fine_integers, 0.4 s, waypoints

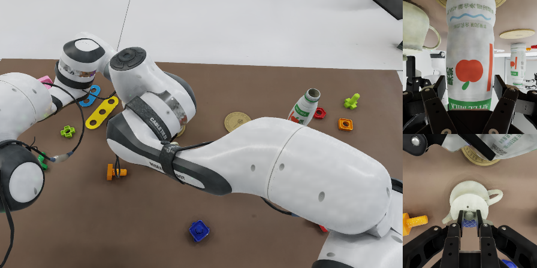R 518 142 88, 0 -1 -100, 6 -100 1, 23. L 636 115 116, -49 -82 -30, 86 -52 0, 71. Camera 167 0 762, 51 2 -86, 4 -100 0
51790,14207,8844,31341,990,34,2260,63562,11501,11636,18748,10571,-13719,7096

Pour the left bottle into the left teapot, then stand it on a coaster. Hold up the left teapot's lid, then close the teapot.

51696,14280,9015,31343,1076,33,3375,63562,11501,11236,18895,10568,-13616,8760
